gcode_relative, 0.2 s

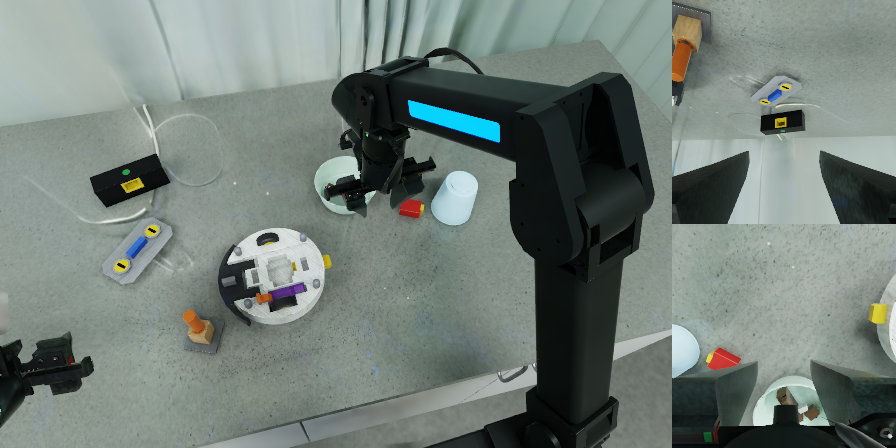R 381 -159 128, -2 -4 -100, -4 100 -4, 47. L 249 302 213, 71 -6 -70, 9 100 1, 54. Camera 28 15 713, 50 -15 -85, -26 -96 1

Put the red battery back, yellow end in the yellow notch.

T1 G91 G1 X15.5 Y-28.6 Z-0.2 A0.4 B0.1 C17.0 S47.6
T2 G91 G1 X0.0 Y0.0 Z0.0 A0.0 B0.0 C0.0 S54.5
